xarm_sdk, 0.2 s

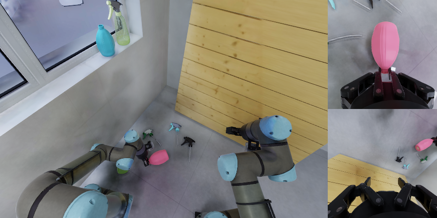R 374 -359 420, 46 1 -89, 0 100 1, 88. L 280 100 49, -4 -24 -97, -83 -54 17, 23. Camera -95 -70 1099, 62 11 -77, 19 -98 1
right.set_servo_cartesian([373.8, -359.3, 420.4, 179.6, 27.6, -180.0])
right.set_gripper_position(850)
left.set_servo_cartesian([280.2, 100.2, 49.2, 170.3, -10.2, -55.1])
left.set_gripper_position(225)

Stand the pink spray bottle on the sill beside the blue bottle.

left.set_servo_cartesian([284.9, 104.6, 104.1, 172.9, -7.6, -57.6])
left.set_gripper_position(2)
